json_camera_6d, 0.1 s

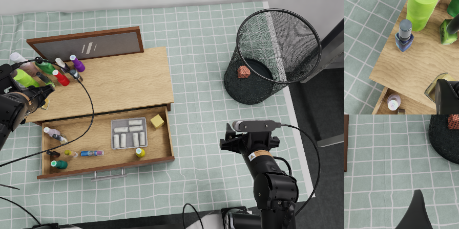R 184 35 645, -4 -48 87, 100 -4 3, 61. L -371 -45 644, -28 -18 94, 85 -51 15, 15. Camera 842, 1 -28 -96
{"right": {"position": [0.184, 0.035, 0.645], "rotation": [-0.024, -0.874, -0.484, 0.999, -0.042, 0.026], "gripper": 0.061}, "left": {"position": [-0.371, -0.045, 0.644], "rotation": [-0.452, -0.842, -0.295, 0.847, -0.509, 0.152], "gripper": 0.015}}

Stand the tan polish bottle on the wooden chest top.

{"right": {"position": [0.184, 0.035, 0.645], "rotation": [-0.022, -0.875, -0.484, 0.999, -0.040, 0.027], "gripper": 0.063}, "left": {"position": [-0.397, -0.079, 0.666], "rotation": [-0.452, -0.845, -0.286, 0.848, -0.506, 0.157], "gripper": 0.000}}
